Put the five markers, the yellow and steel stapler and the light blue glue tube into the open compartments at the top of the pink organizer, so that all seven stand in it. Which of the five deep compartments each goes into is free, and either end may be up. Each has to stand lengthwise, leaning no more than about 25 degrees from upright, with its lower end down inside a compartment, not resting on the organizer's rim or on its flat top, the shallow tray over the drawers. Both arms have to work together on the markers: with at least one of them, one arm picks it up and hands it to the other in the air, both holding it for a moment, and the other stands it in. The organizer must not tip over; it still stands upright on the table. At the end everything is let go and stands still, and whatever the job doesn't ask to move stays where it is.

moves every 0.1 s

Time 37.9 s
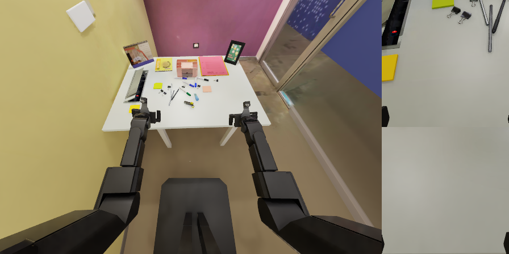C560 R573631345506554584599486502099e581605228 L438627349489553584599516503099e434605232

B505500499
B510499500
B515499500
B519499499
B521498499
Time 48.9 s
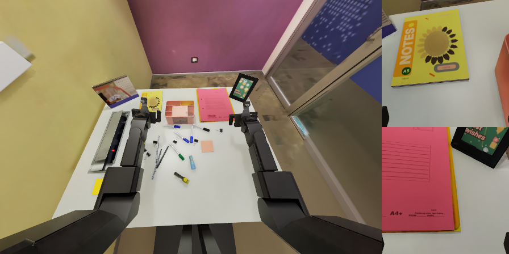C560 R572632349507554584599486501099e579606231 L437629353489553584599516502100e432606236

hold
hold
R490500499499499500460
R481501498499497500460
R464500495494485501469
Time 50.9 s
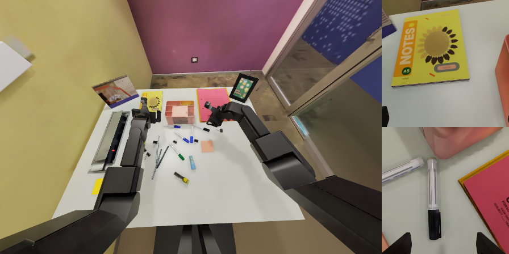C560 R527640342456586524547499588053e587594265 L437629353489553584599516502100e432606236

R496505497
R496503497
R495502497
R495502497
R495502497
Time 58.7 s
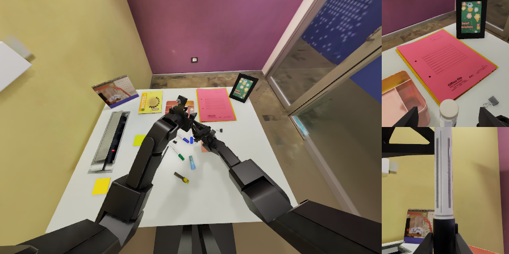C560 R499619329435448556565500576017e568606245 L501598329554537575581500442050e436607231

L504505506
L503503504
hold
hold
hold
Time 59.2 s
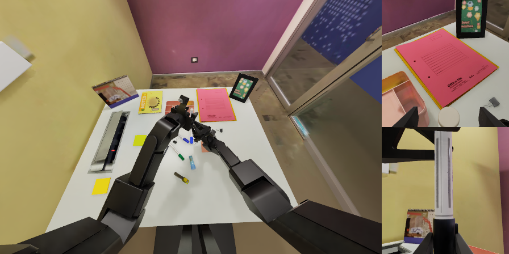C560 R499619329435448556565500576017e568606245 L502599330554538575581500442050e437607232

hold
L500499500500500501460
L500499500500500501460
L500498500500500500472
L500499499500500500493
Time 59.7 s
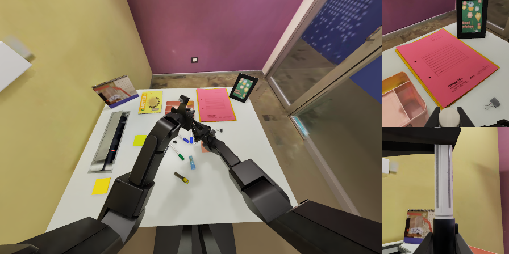C560 R499619329435448556565500576017e568606245 L502599331554537575581500442014e437607232

L500499499500500500495
L500499499500500500495
L500500499500500500495
L500500499
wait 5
R500499500500500500534
R500500500499500500534
R500500500499500500525
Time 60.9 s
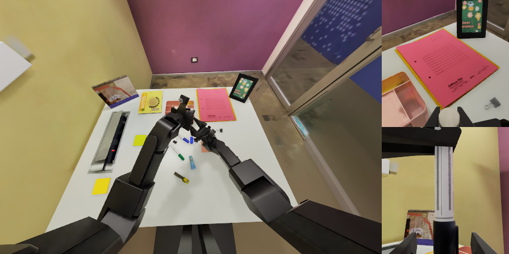C560 R499619330435448555565500576047e568606245 L502599331554537575581500442014e437607232

R501500500500500500506
hold
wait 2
R506505495
R512509491
R527518485497500497511
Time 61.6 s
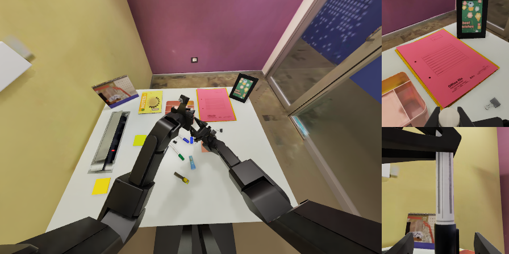C560 R500619328436446555565500576052e570606244 L502599331554537575581500442014e437607233

R541528479494499494511
R559522488490499487506 L495501510
R565509503487499482500 L491503519
R566487514492499484500 L481506542
R562481519494499486500 L470509559
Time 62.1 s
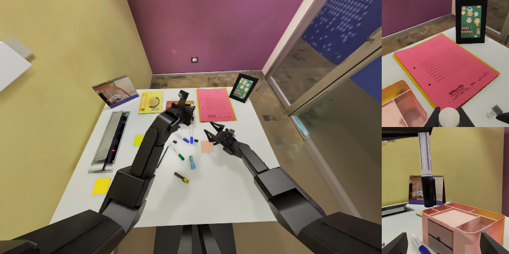C560 R524626326424475560561503579059e590602236 L501598339557535574580499440014e436606240

R558482520494498487500 L459511570498495504490
R559481523494499487500 L457512571497493505490
R561480526494499486500 L460510569497489507490
R560481524494499486500 L459508570497485509490
R556485521495500488500 L464513560497484509490
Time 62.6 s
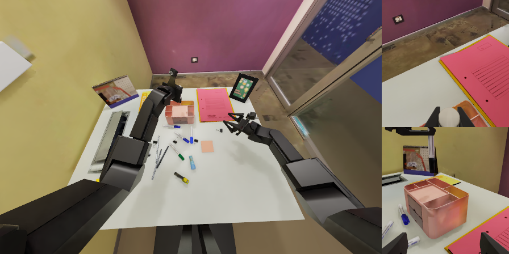C560 R547619335418499558557502582059e606593240 L486599370542540581587507451014e433599263

R553488518497501492500 L471520552496483509490
R539496512498501495500 L488529527496490504490
R529500508498502497500 L499535507497498500490
R516501503 L497531499497500500490
R511500502 L496528497496500501490
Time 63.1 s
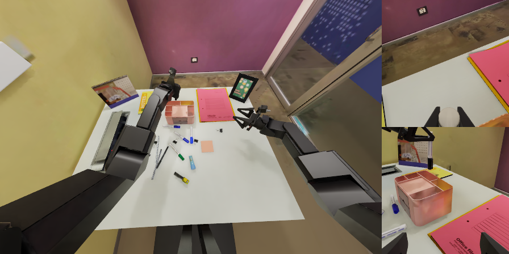C560 R559616339418506557557500582059e613586244 L479608384527543586593513465014e437595271

R510499502 L497518498
R510499501 L497512498
R510499502 L498510498
R510499501 L498509498
R508500501 L498509498
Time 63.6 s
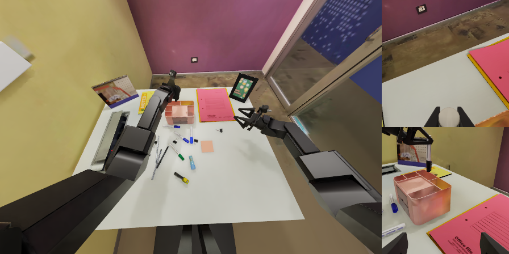C560 R561616340418507557557500582059e614586244 L479610384527544586593513464014e437595271

R505499501 L498508498
R502499501 L498508498
L498506499
L498503499
hold
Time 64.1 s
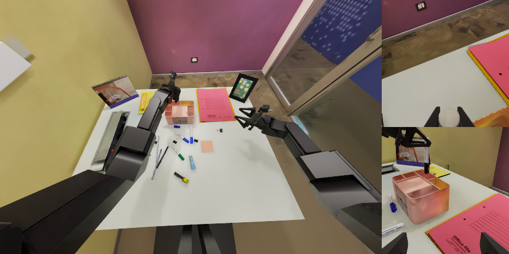C560 R562616340419507558558500582059e614586244 L479612383527545585593513464014e437595270

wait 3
L500504500
L500508500
L499521500
L499529500
L499537498
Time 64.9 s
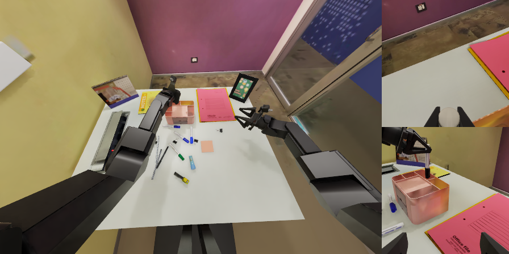C560 R562616340419507558558500582059e614585244 L478619384527543586592514464014e437595270

L500537498
L502537498
L504535499
L504528500
L503521501
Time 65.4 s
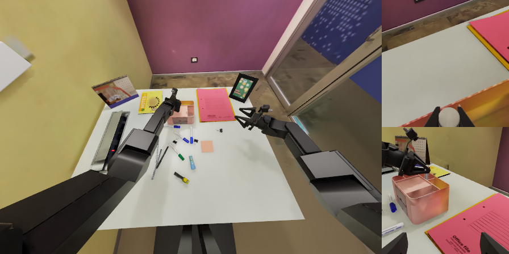C560 R562616340419507558558500582059e614585244 L477636382527546585592513464014e438596271

L503508504
L504500505
L505499503
L504500502
L504499502
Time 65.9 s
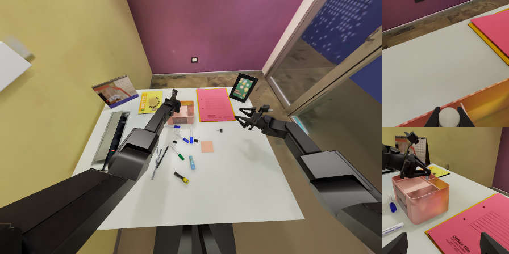C560 R562616340419507558558500582059e614585244 L477638383526545585593513464014e439595272

L504499502
L504499502
L504498502
L504499501
L503499500
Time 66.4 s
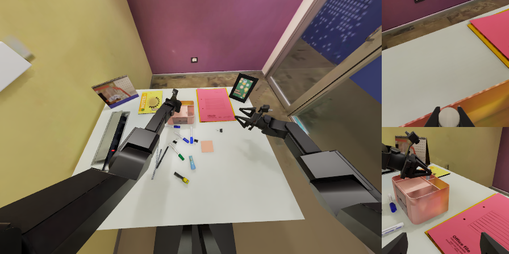C560 R562616340419507558558500582059e614585244 L478638383527545585593513464014e439595272

hold
hold
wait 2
L500499501500499500534
L500499500500499500534
L500499500500500500526
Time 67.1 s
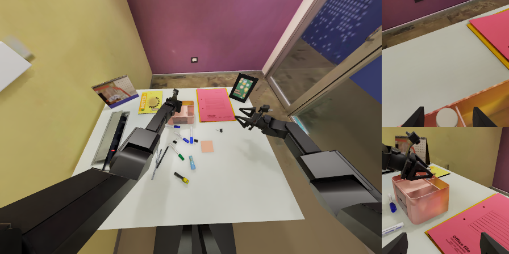C560 R562616340419507558558500582059e614585244 L479638383526545585593513465043e440595272

L499498500500500500507
L498498501
L498498501
L498499501
L497494498
L496490494
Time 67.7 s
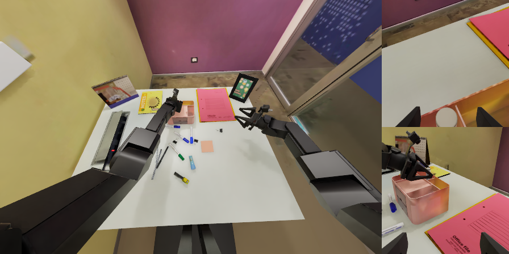C560 R562616340419507558558500582059e614585244 L479637383526546585593513464046e439595271

L497479485501501500517
L494478473499503500517
L496482459493516503510
L501484451487527507500
L498485453488531512500
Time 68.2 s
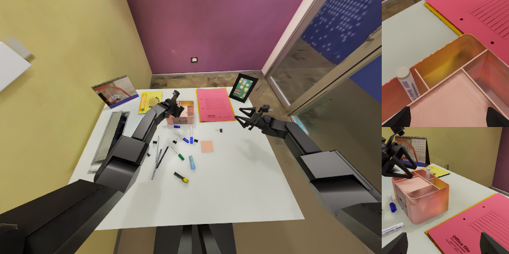C560 R562616340419507558558500582059e614585244 L482632363545562564577509437063e428597263

L505486455489532512500
L509491453489532514500
L509491454491532516500
L509493450493532517500
L510495448495532518500
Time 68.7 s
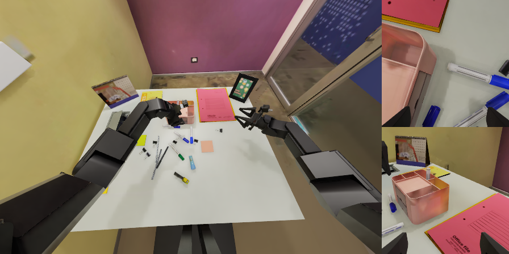C560 R562616340419507558558500582059e614585244 L488629336549585518525506403063e418589268

L511496446497532518500
L512497446499533518500
L512497446501533518500
L512499446503533519500
L512500446506534518500e502480526
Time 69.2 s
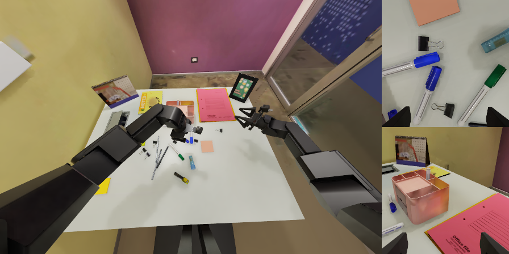C560 R562616340419507558558500582059e614585244 L494630308519598497465504406063e419584276

L515499446507535517500e508479531
L509499450511537518500
L512502451511536515500
L514503453513537514500e538466548
L516501459515539512500e555462550
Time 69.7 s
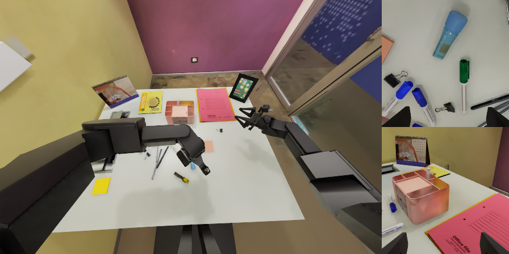C560 R562616340419507558558500582059e614585244 L498632285491598516417501444063e430572294

L513509461514536509500
L511518462514533508500
L505527470504517504500e539501505
L502527486500508502500
L497518507
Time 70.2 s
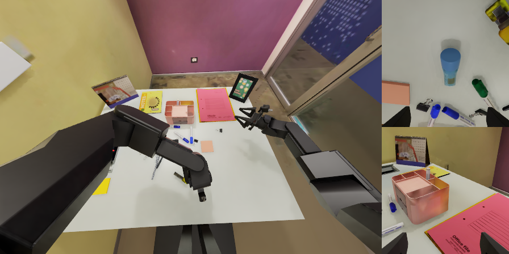C560 R562616340419507558558500582059e614585244 L503641274493594533403501478063e450569301

L495517504
L496512499
L496509496
L497505498
L498503498
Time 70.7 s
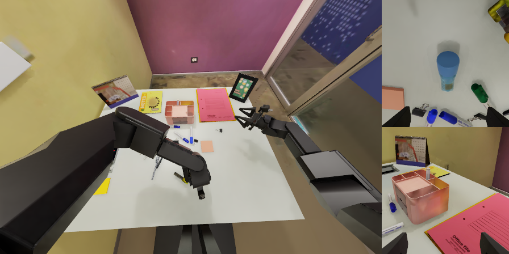C560 R562616340419507558558500582059e614585244 L502645275492594534403500477063e450570300

L498503499
L498503498
L498502498
L498501498
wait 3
L500505501
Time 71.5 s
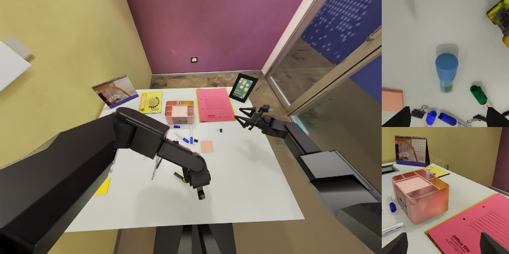C560 R562616340419507558558500582059e614585244 L502646274492594533403500477063e450570300

L500510502500501500500
L499520506500504500500
L498527509500507500500
L497530507500503501500
L500531502e499521484
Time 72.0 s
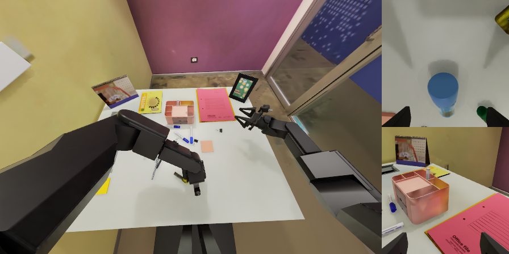C560 R562616340419507558558500582059e614585244 L501658278494594534401500484063e451572298

L503524499e498523482
L503518495498497500500
L501508505
L501503509
L502501508e497504496
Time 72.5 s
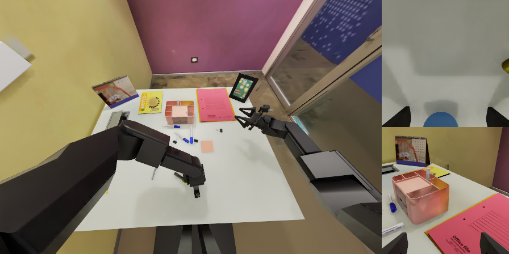C560 R562616340419507558558500582059e614585244 L501664275494595532401499485063e450579293

L502501508e496504496
L501501506501497500500
L500501506
L500501506
L500501506
L500501506
L500501506
L500500506501498500460
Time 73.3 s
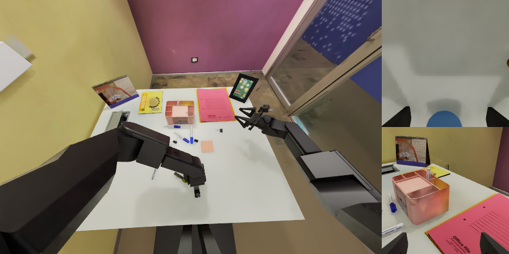C560 R562616340419507558558500582059e614585244 L502664275494594533401499485056e450579293

L500499506501498500460
L499489505501499500469
L499479505500499500489
L496459513495492497491e473486508
L493443525492487495491e463475515
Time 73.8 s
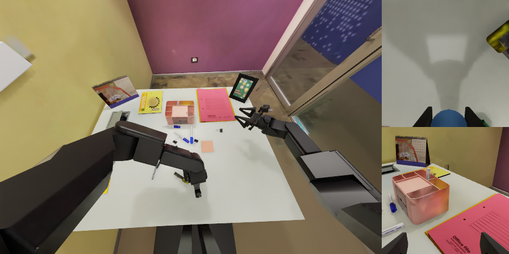C560 R562616340419507558558500582059e614585244 L500655276490596525403496478027e444577294

L488441541490478492491
L487447546487472491490
L483455549486469489490
L481460551487469488490
L477464553487468487490
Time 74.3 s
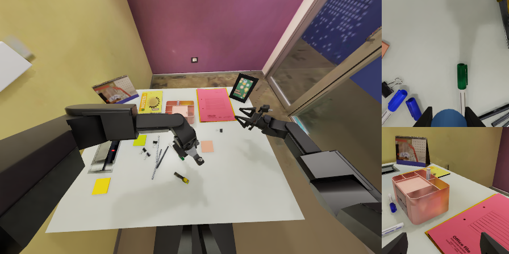C560 R562616340419507558558500582059e614585244 L494634291501600495421498439026e424562299

L475467558490468486490
L473469559490467484490
L472471561492467484490
L471473561494467483490
L471474561496467482490
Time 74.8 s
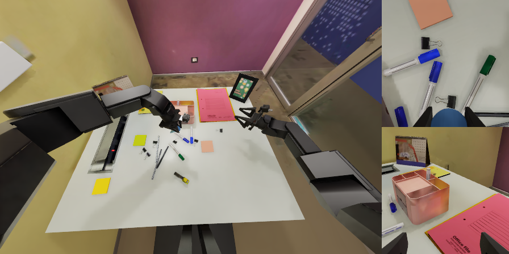C560 R562616340419507558558500582059e614585244 L484619319541590485469499405026e403552291

L470477558497466481490
L470482555499467480490
L472486549501467479490
L472486547502467479490
L475486541505468479490
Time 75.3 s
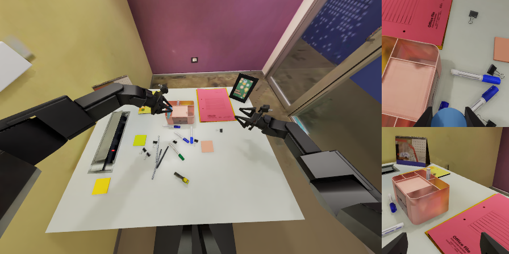C560 R562616340419507558558500582059e614585244 L473610345572566521528500404026e393555280

L476489540508467480490e489525468
L480496531509472483490e496529471
L485501526510475485490
L495508515507487491490
L506516504503498496490
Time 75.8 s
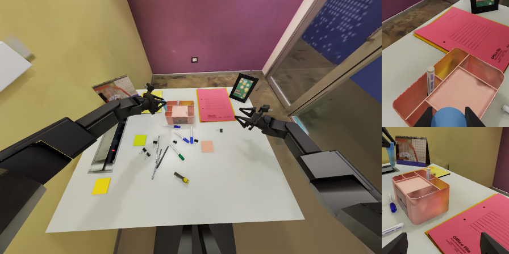C560 R562616340419507558558500582059e614585244 L464613358569543558564500423026e391566269

L506515503
L502512502
L502508500
L504505501
L505501501
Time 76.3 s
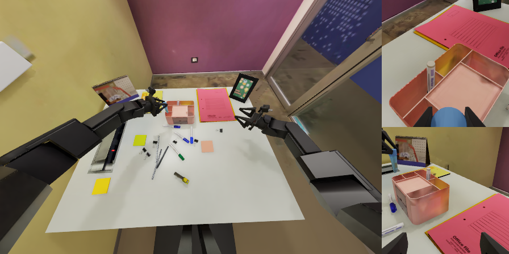C560 R562616340419507558558500582059e614585244 L463618359569543559565500424026e393568270

L505499501
L505498501
L505498501
L504498501
L502498501
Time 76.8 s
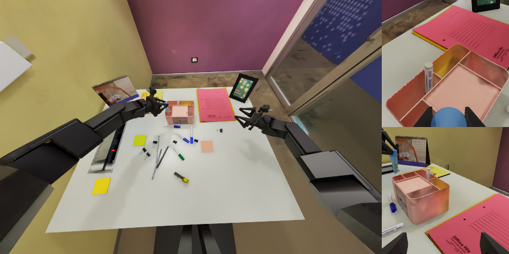C560 R562616340419507558558500582059e614585244 L464618359569543558564500424026e394568270

L501498501
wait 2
L501503500
L500506500
L499516501
L499524501
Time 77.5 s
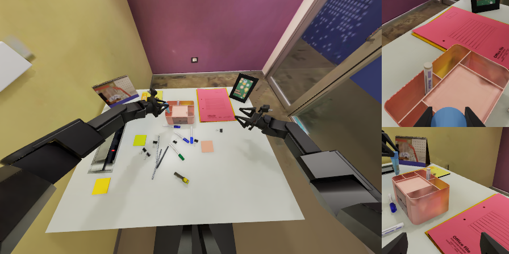C560 R562616340419507558558500582059e614585244 L465621359570541559564501423026e395569271

L498531501
L498532500
L496532499
L496532499
L496527499
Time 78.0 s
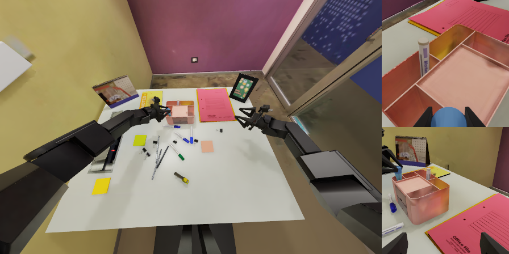C560 R562616340419507558558500582059e614585244 L465634359570541558564501423026e401573274

L496521499
L496512499
L497508500
L499503500
L500502499
